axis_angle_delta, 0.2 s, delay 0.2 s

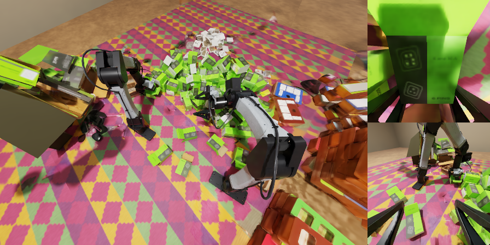R 220 37 244, -44 85 -29, 89 46 -1, 98. L 266 495 29, 9 -10 -99, -96 -29 -6, 68. Camera -87 -83 711, 37 24 -90, 54 -84 0

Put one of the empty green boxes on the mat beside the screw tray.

left position: -0.9 -0.3 -0.5; rotation: -0.65 0.72 -0.24 2.3; gripper: 9.0
